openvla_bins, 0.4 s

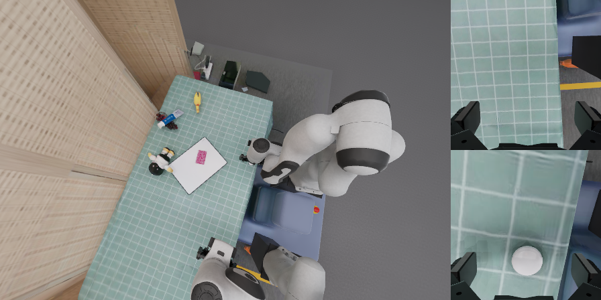R 154 71 1076, 0 28 96, 98 18 -5, 85. L -30 409 696, 3 27 96, 92 36 -13, 85. Camera 1076, 0 -27 -96

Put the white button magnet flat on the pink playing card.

128 128 128 128 128 128 254 128 128 128 128 128 128 255
